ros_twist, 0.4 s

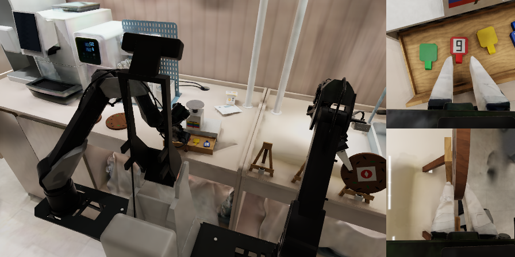R 348 -500 113, -28 -63 -73, -94 5 32, 11. L 399 84 27, 60 -12 -79, -20 -98 0, 26. Camera -317 -201 652, 76 26 -59, 32 -95 0

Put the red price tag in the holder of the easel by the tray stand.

right_twist: {linear: {x: -0.005, y: 0.001, z: -0.005}, angular: {x: -0.01, y: -0.01, z: 0.00}}
right_gripper: {position: 0.000}
left_twist: {linear: {x: 0.004, y: -0.002, z: -0.014}, angular: {x: 0.00, y: -0.01, z: 0.02}}
left_gripper: {position: 0.015}
